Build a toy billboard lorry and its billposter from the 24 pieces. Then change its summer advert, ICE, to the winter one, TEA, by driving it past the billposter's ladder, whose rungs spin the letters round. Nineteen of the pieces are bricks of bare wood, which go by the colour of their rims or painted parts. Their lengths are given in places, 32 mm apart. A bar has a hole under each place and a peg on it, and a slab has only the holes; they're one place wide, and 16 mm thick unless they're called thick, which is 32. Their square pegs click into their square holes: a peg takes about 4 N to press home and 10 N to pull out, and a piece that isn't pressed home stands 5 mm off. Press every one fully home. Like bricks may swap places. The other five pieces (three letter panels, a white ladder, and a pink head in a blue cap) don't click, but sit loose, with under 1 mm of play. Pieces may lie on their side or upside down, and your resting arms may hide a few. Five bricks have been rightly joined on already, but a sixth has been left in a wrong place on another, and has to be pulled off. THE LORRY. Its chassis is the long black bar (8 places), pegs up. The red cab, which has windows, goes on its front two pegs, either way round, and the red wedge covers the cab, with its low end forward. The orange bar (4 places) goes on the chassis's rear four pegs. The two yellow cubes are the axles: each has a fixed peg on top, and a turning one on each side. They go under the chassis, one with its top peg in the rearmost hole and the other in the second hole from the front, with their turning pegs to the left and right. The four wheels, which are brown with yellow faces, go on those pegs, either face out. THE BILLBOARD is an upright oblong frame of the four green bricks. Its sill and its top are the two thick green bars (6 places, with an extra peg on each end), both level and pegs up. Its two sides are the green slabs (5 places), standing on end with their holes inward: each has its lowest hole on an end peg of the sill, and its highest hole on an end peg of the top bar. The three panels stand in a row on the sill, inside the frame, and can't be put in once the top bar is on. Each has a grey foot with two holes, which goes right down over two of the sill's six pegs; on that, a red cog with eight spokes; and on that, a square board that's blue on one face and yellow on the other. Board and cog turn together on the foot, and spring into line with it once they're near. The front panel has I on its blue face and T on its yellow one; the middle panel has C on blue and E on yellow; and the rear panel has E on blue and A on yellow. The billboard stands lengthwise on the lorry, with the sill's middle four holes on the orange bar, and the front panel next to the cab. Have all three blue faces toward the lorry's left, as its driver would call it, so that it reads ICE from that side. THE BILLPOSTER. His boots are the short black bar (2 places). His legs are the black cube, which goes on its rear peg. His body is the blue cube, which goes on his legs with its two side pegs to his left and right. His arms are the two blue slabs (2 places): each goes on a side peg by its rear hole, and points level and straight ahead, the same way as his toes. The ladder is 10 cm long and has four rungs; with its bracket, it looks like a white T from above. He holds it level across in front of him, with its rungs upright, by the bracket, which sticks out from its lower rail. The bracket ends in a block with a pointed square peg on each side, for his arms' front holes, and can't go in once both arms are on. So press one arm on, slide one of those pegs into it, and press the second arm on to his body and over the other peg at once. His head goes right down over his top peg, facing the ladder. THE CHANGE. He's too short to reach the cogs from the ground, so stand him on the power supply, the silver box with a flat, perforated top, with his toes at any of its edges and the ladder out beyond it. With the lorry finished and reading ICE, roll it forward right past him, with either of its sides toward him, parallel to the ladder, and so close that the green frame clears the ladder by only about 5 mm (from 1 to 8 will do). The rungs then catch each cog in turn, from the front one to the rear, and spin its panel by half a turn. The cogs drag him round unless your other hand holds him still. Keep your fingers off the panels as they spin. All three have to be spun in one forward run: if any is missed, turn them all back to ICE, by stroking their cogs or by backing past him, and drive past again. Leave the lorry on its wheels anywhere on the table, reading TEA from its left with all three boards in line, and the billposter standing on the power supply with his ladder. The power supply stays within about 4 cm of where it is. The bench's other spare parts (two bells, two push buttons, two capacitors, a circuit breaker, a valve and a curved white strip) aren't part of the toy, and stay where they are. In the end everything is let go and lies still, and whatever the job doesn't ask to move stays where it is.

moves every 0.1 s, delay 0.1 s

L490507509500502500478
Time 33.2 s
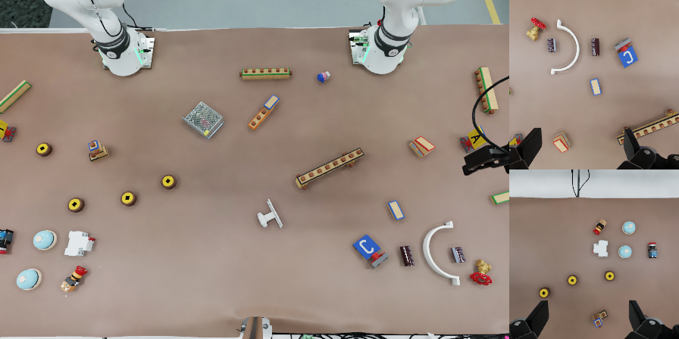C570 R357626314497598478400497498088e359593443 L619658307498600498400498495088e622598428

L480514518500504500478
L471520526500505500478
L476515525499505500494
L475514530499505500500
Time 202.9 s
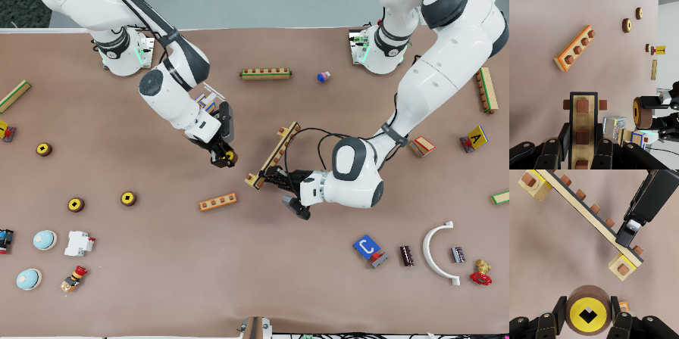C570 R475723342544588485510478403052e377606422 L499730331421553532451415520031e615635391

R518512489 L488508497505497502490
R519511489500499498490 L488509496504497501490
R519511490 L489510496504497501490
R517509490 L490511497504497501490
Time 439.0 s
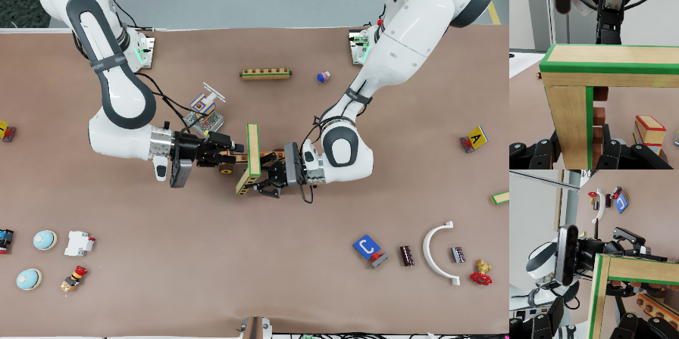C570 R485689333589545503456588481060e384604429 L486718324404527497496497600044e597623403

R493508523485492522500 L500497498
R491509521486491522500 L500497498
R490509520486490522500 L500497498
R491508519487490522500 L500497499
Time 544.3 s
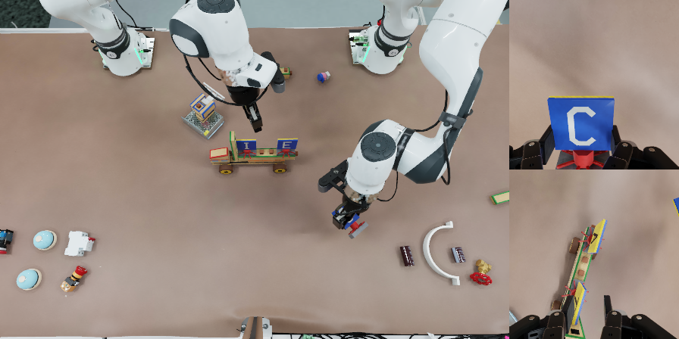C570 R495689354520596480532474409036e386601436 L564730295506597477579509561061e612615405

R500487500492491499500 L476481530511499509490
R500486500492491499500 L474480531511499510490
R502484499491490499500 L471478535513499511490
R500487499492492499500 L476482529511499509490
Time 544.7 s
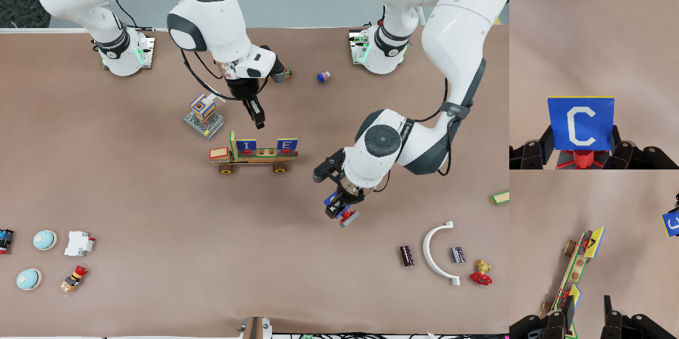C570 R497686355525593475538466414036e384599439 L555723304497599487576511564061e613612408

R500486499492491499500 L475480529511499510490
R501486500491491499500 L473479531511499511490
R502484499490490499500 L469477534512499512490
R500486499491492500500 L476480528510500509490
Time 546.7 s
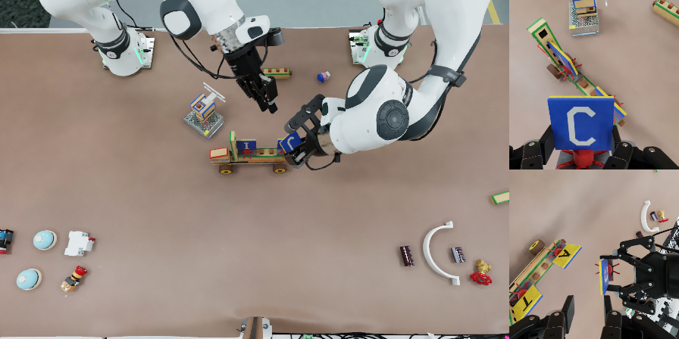C570 R504673356542579455558439447036e380596446 L521698340462589525568509573061e615605417

R504498491496498500500 L483478511506500508490
R505499491497499499500 L485480510506500507490
R505500490 L486481509506500507490
R506500490498499499500 L487481508506500507490
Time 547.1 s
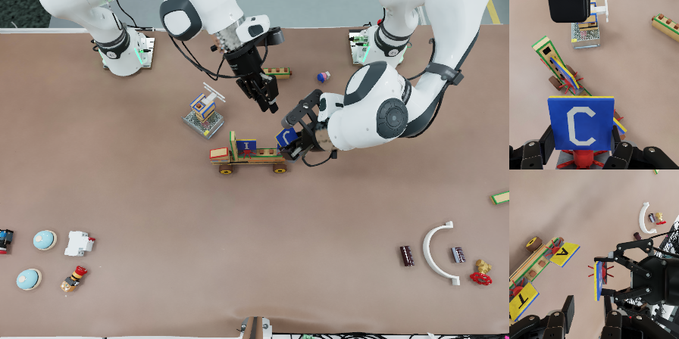C570 R505673356543577454560437451036e380596446 L518695343459587528568508573061e615605417

R506500490 L487481507506500507490
R507500490498499500500 L487480507505499507490
R506500490 L488481505505499507490
R506499491 L490483504504500506490
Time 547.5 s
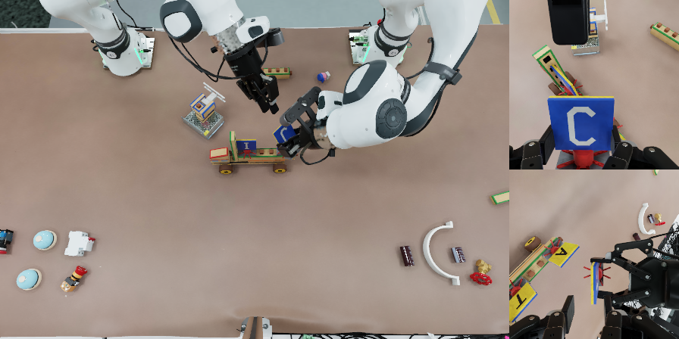C570 R505674356543577453561437452036e380596446 L515694345457585531567508574061e615605418

R506498491 L493485502504500505490
R506498491 L493485502503500505490
R506498492 L493485501503500505490
R506498494 L493485501503500505490
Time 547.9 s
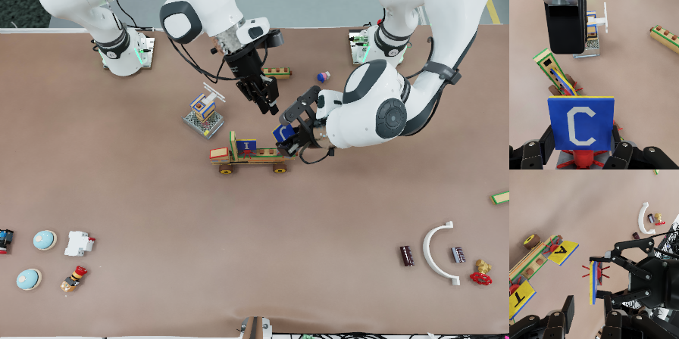C570 R505674354543577453561436453036e380596445 L515693346456584531567508574061e615604418

R506499497 L495487500502500504490
R505499499 L497491499501500503490
R503499500 L498496500
hold
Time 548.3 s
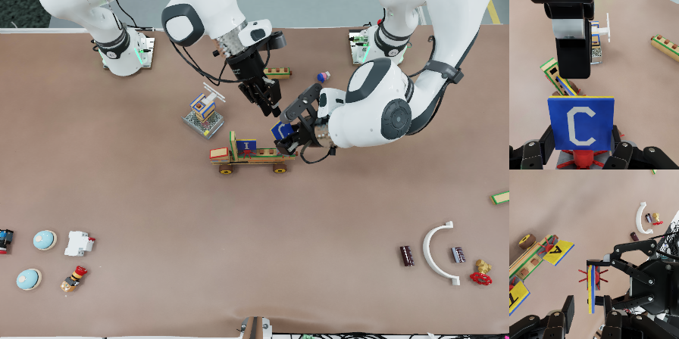C570 R507673353544576453560436453036e381597444 L514690345453582533566508574061e615604418

R498500501
R497500501
R497500501
R497500501
R497500501
R497500501
R497500501
R497500501
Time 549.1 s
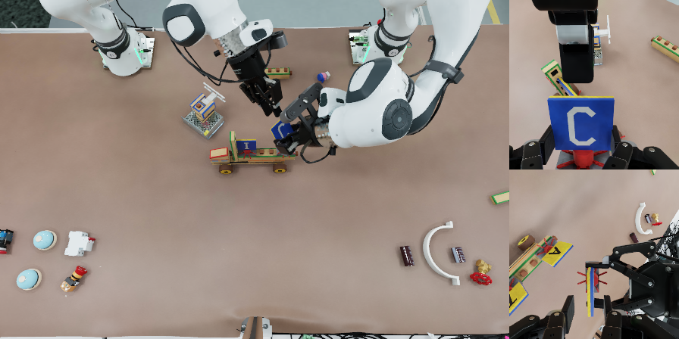C570 R507673353544576453560436453036e381597443 L514689346453582533567509574061e616604418

R498500501
R498499501
R498499501
R498499501
R502506497
R507512492
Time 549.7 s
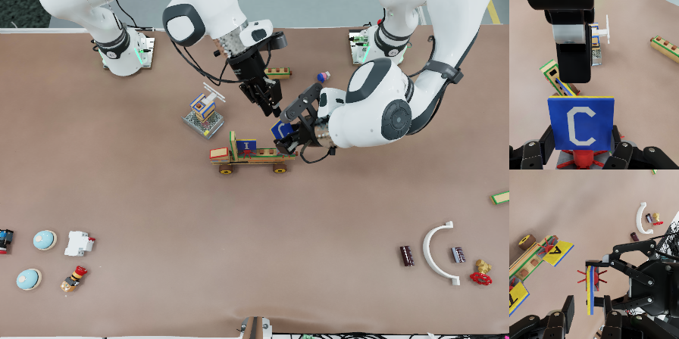C570 R507674353544576453561436453036e382597443 L514690346453582533567509574061e616604418

R510517489
R514521488
R517520487
R518515489
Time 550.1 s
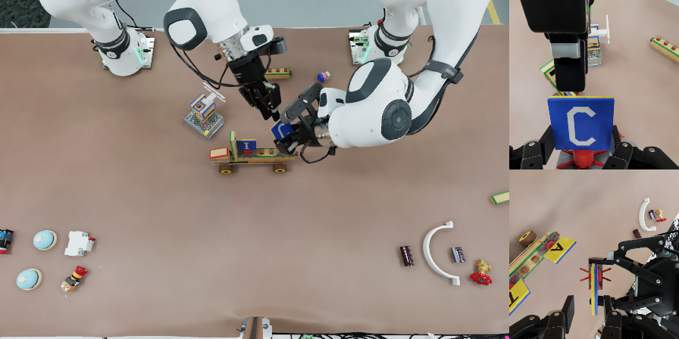C570 R506678351542577452561437453036e383598441 L514690346453582533567509574061e616604418

R518512490
R517510491
R516509491
R516510491
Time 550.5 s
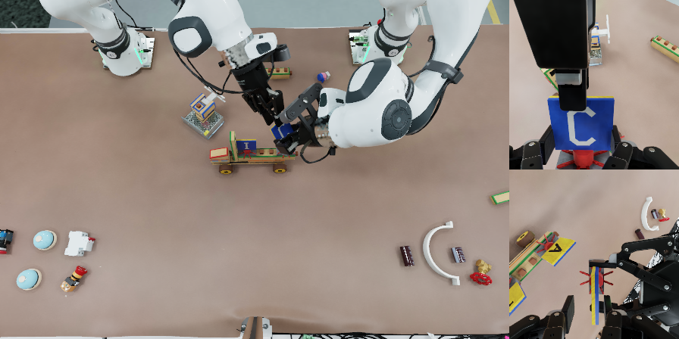C570 R508680349542577452561437452036e385600438 L514690346453582533567509574061e616604418

R516510491
R516510492
R514508493
R513506494
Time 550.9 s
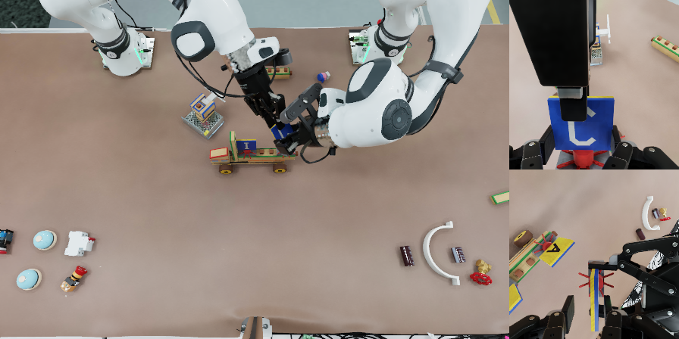C570 R509682348541577452561437452036e386601437 L514690346453582533567509574061e616604418

R512504495
R512503496
R511503497
R511503497
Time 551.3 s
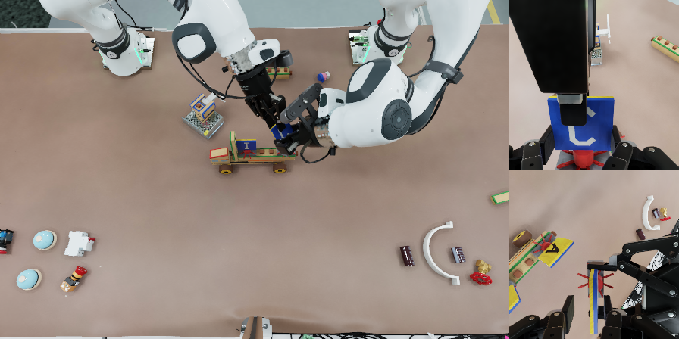C570 R510683348542577452561437452036e387601436 L514690346453582533567509574061e616604418

R510504497
R507503497
R504502498
R502500499
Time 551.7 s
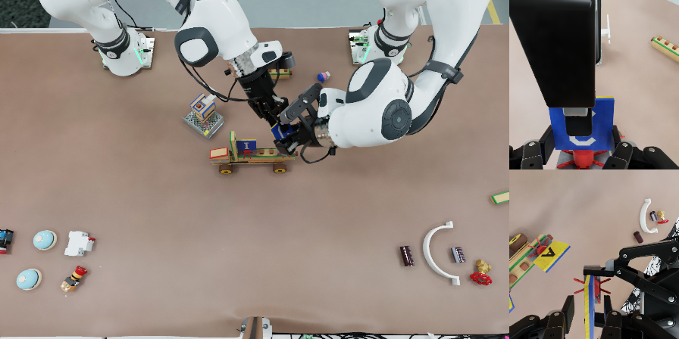C570 R512684347543577453561436453036e387602435 L514690346453582533567509574061e616604418

hold
R499498501
R498498501
R498499501
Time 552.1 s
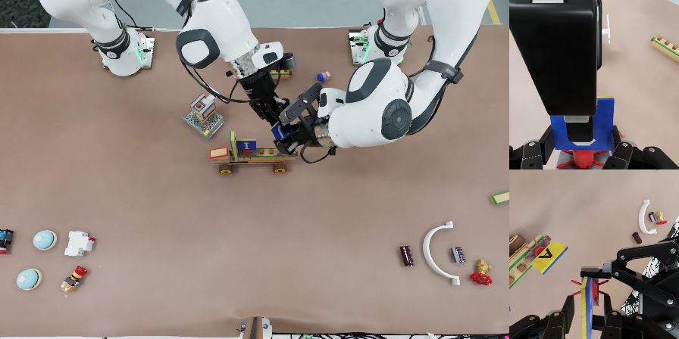C570 R513684347544576453560436453036e388603434 L514690346453582533567509574061e616604418

R497499501
R497499501
R497499501
R497499501
R497499501
R497499501500501500464
R497499501500501500464
R497499501500501500465
R498500501500500501479
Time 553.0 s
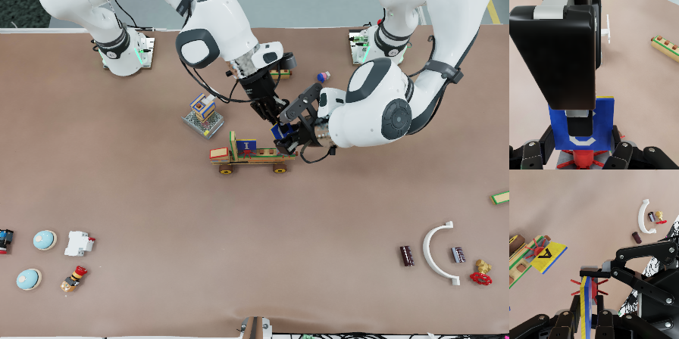C570 R513684347544576452560436452009e388603434 L514690346453582532566509574061e616604418

R499499501500500500492
R499499501500500500492
R499500501500500500492
R499500501
R499500501
R499500501
hold
L500500500501500500517
L500500500501500500517
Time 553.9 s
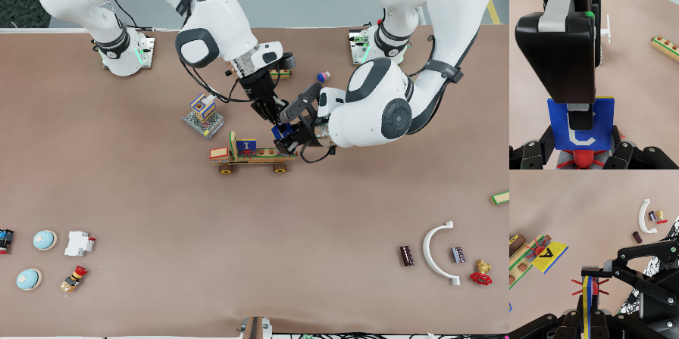C570 R513684347544576452560436452009e388603434 L513690346453582532567509574061e615604418

L501500499501500500517
L501500499501500500512
hold
hold
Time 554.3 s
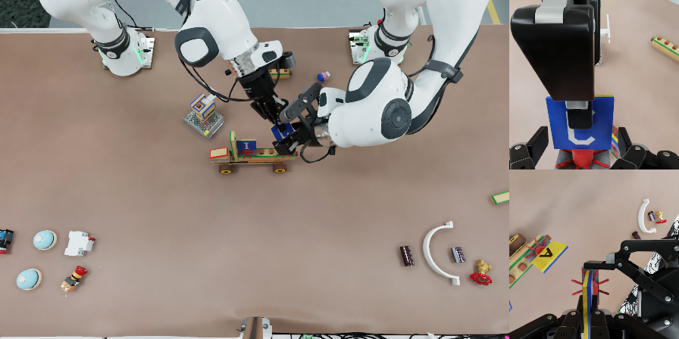C570 R512683347544576452560436453009e388602435 L514690346453582533567509574077e615604418

hold
hold
hold
hold
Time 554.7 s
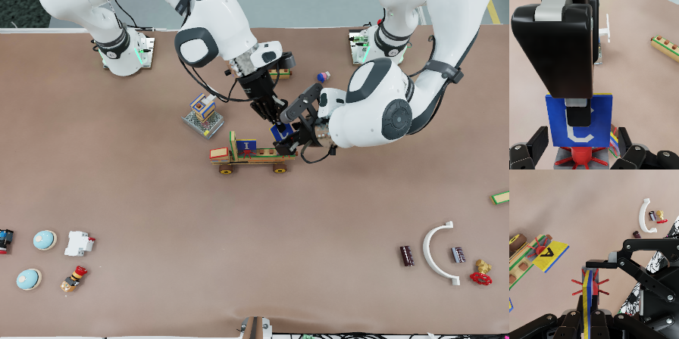C570 R512683347544576452560436453009e387602435 L514690346453582533567509574077e616604418

hold
L499499499
L504490495
L509481491
R501504492505506501492 L520475489499500499500
R500508483509513502492 L529473488498500498500
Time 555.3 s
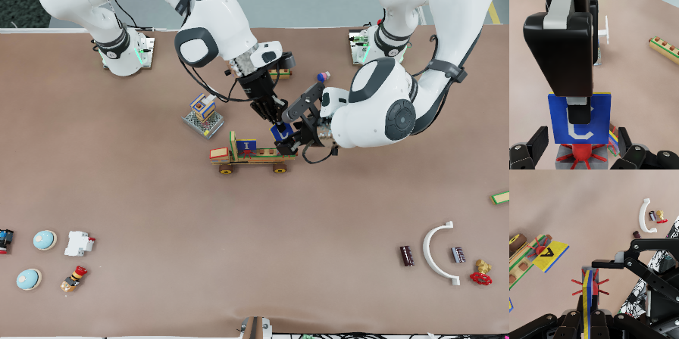C570 R512684347543576452560436452009e388603434 L516686344453582534567508574077e616604418

R500510478512516503492 L540481493495500495500
R505509476513517502492 L547489497493500492500
R509510477512515501492 L550496502492501490500
R510512480513515501492 L554501505491501488500
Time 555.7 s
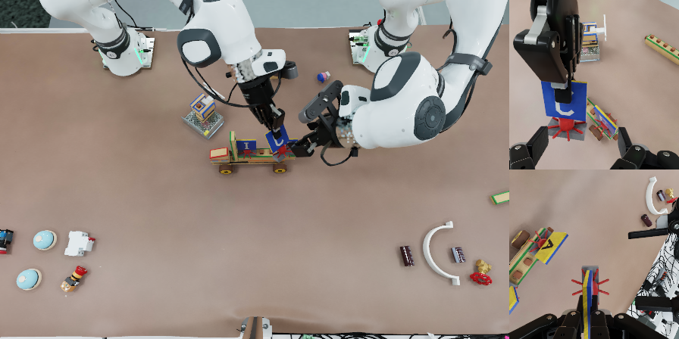C570 R509685342534581453554442439009e389604433 L524681341454583532566508574077e618602420

R509514483513514502492 L557505507490501486500
R508513486513514502492 L557506507490501486500
R507513489514514502492 L559505507490501486500
R506513491514514501492 L560504507490501486500
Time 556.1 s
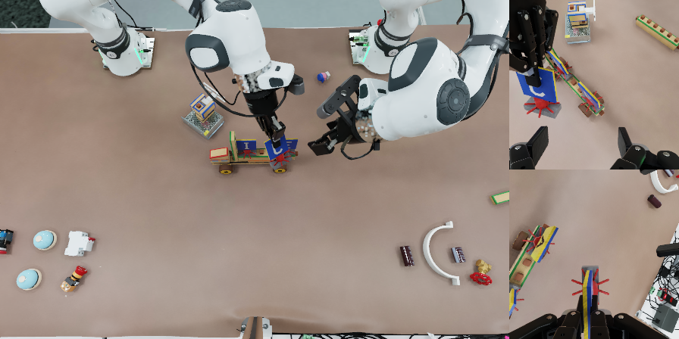C570 R508689337524587458544451424009e393609428 L539681341463589526567507574077e618598429

R506513493514513501492 L559504507491501486500
R505513495514513502492 L560504507491501486500
R504514498515513502492 L560504507490501486500
R504514499515513502492 L559504507491501487500
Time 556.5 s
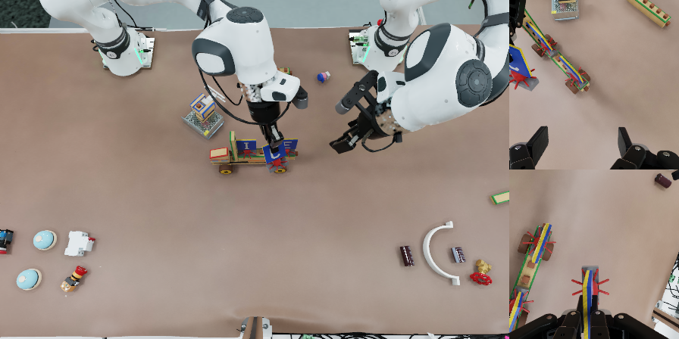C570 R507691335518591463535459415009e396612426 L552681341470593521568505573077e618595436

R503516502517515502492 L544503506492501490500
R501517504519516503492 L529503506494500492500
R500518509521517503492 L517503504495501494500
R500518513522517503492 L511503503496501495500
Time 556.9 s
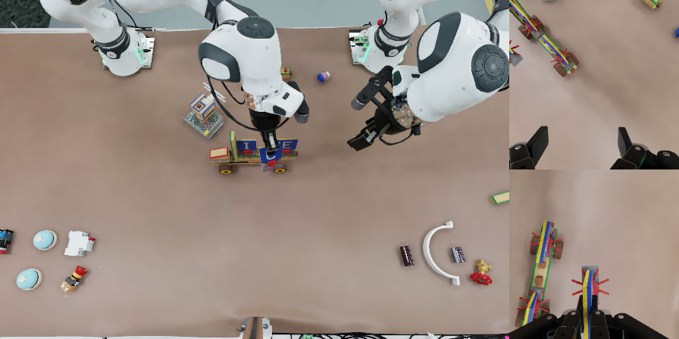C570 R504695336508597476520475405009e401618422 L563681342477596517568503573077e616593442

R500519516521516503492 L510504501496501496500
R501520516520514503492 L509504500496501496500
R503517514517511502492 L508503500496501497500
R506517510512507500492 L506501501497500498500
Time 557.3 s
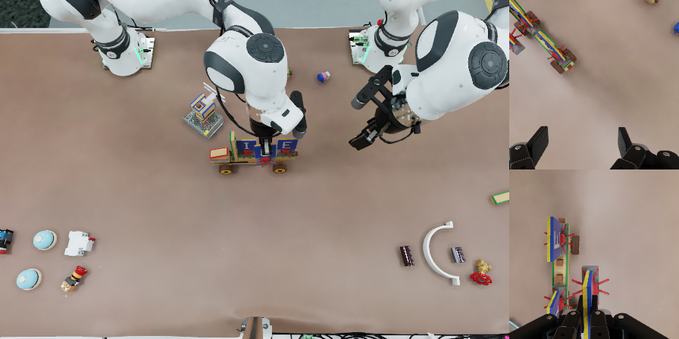C570 R501699339501599490506490401009e404624419 L564682342479596516568503573077e616592444

R508515507508503499492 L504499501
R508514507507501499492 L502499500
R507513507506500499492
R507512507506500499492
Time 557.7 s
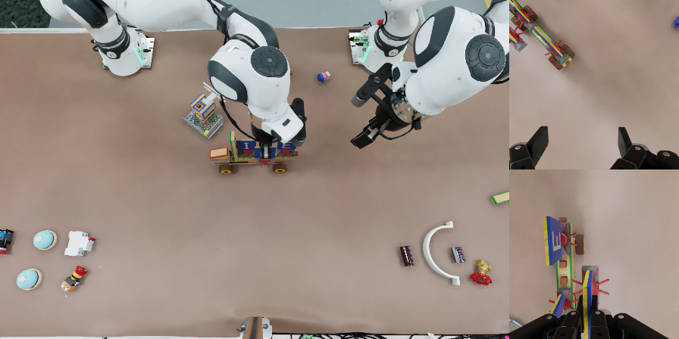C570 R501704340499600494502494400009e406628417 L565682343481597513569504573077e615592446

R506512507505500498492
R506511506505501498492
R506509506505500498492 L498501499
R507507506505500498492 L498501499
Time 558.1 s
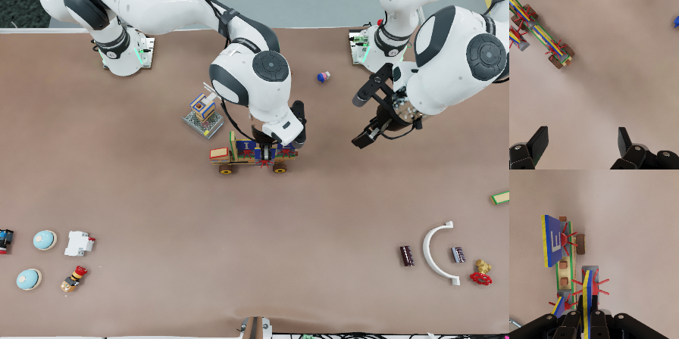C570 R501706340499600495501495400009e406629416 L566682342481597513568504573077e615592446

R507505506505500498492 L498501499
R507504506505500497492 L498501499
R507503505504500497492 L498501499
R507503505504500497492 L498501499
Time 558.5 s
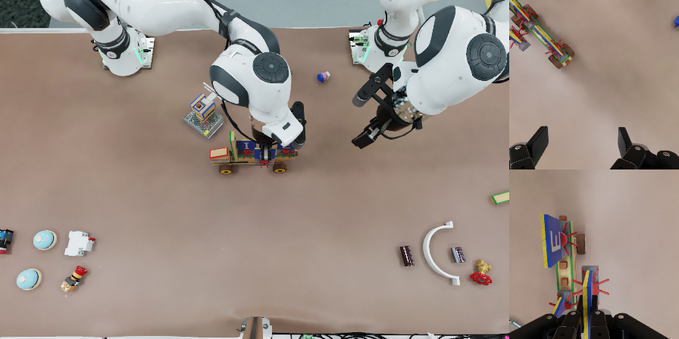C570 R501707341499600496501496400009e407629416 L566682342481597513568504573077e615592446

R506503503503499498492 L498501499
R505503501 L498500499
R503502500 L498500499
L498499499
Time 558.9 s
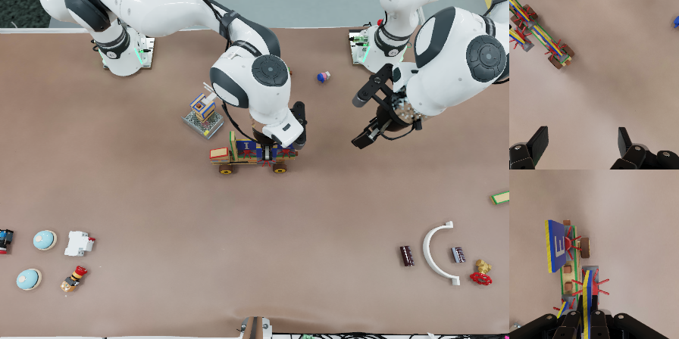C570 R502708342501600498500498400009e407630416 L566682343481597514568503573077e615592446

L498498499
L498498499
R499498501 L498498499
R499499501 L498498499
